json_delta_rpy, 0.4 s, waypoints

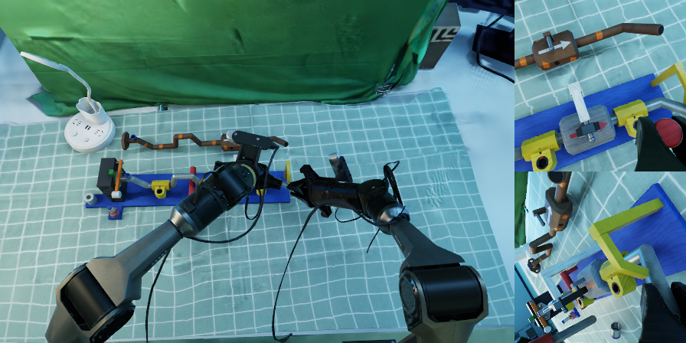R 389 -144 87, 39 64 -66, -54 -43 -73, 14. L 401 -46 172, 53 -23 -82, -35 -94 4, 17. Camera 48 -27 902, 43 -3 -90, -3 -100 2

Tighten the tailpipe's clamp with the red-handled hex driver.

{"right": {"position": {"x": -1.1, "y": 3.3, "z": 0.9}, "rotation": {"roll": 0.5, "pitch": 0.1, "yaw": 0.6}, "grip": 0.00}, "left": {"position": {"x": 16.7, "y": -15.3, "z": -14.4}, "rotation": {"roll": -0.9, "pitch": -1.4, "yaw": 2.7}, "grip": 0.02}}
